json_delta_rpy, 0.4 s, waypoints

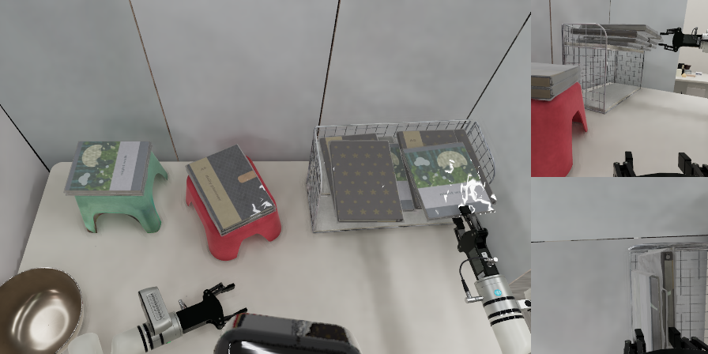R 418 -417 243, 99 14 2, 1 1 -100, 35. L 301 69 60, 44 -87 -23, -89 -46 4, 60. Camera -2 3 1048, 54 -1 -84, -1 -100 0

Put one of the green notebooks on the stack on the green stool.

{"right": {"position": {"x": 16.5, "y": 2.5, "z": 1.2}, "rotation": {"roll": 0.0, "pitch": 0.0, "yaw": 0.3}, "grip": 0.00}}
